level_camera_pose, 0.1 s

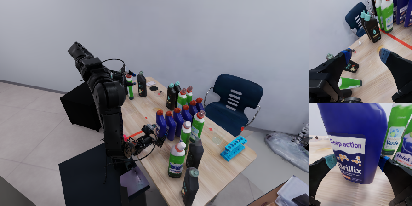R 40 686 637, 74 1 68, 68 0 -74, 85. L -134 510 942, 91 33 25, 7 45 -89, 61. Camera 784, 0 60 80, 100 0 0
R510672409574501568568500426085 L466627485591533525507545411061

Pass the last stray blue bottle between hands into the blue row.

R512675407575502566566500425044 L467627485591533525507545411062
